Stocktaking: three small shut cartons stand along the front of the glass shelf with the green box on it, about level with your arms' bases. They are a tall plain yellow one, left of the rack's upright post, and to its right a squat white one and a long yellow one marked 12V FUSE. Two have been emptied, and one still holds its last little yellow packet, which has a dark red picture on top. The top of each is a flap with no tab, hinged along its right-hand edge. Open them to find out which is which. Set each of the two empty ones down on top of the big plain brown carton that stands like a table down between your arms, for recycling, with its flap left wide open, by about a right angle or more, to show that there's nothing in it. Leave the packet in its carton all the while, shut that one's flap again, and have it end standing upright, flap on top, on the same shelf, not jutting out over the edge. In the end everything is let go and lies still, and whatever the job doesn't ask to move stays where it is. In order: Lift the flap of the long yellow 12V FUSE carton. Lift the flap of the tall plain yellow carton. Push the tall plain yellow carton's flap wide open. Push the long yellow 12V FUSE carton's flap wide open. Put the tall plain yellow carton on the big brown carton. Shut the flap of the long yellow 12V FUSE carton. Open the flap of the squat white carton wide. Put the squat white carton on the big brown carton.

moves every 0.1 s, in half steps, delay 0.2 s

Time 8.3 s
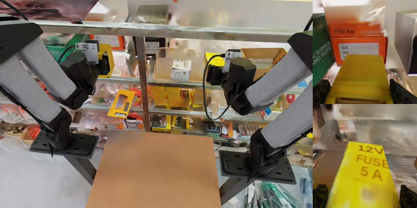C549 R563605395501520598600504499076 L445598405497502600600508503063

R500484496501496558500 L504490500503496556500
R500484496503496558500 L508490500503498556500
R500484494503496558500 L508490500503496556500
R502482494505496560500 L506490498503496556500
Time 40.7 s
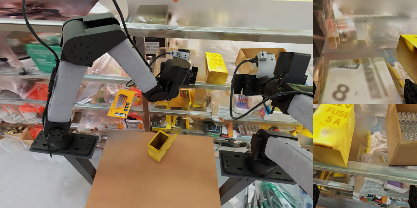C549 R581604372496552585600501504094 L529610401526520595597499474093

L500500498500500502495
L500500498500500502495
L500500498500500502495
L500500498500500500495
L500500498500500500495
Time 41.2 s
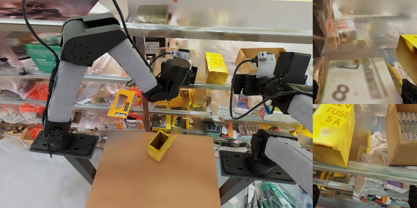C549 R581604372496552585600501504094 L529610401526520595597499474087

L500500498500500500495
L500500498500500500495
L500500500500500500495
L500500500500500500495
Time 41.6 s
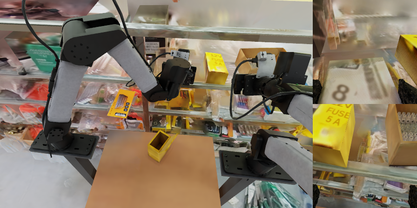C549 R581604372496552585600501504094 L529610401526520595597499474080

L500500500500500500495
L500500500500500500495
L500500500500500500509
hold
